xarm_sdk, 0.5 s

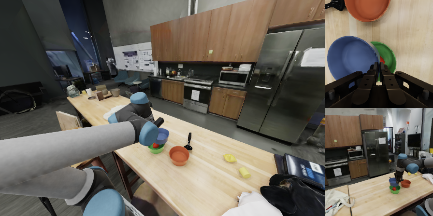R 366 55 127, 23 -3 -97, -96 16 -23, 4. Camera -36 -260 576, 77 46 -44, 50 -87 -5
arm.set_servo_cartesian([366.1, 54.8, 126.7, -166.8, 0.3, -99.5])
arm.set_gripper_position(40)

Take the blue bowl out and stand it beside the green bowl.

arm.set_servo_cartesian([344.6, 209.0, 126.0, -166.7, -0.2, -88.1])
arm.set_gripper_position(3)
